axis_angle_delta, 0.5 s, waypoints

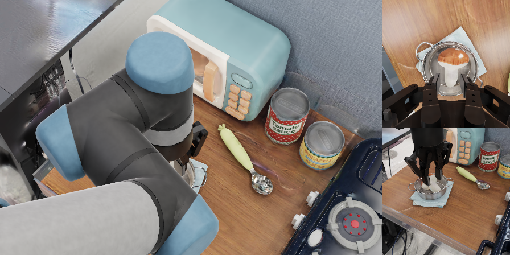R 299 63 70, -1 0 -100, 95 -32 -1, 33. Camera 19 -185 847, 41 30 -86, 59 -81 0

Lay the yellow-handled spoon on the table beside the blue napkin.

position: 0.0 -0.1 3.3; rotation: 0.50 -0.86 0.01 0.5; gripper: 4.2
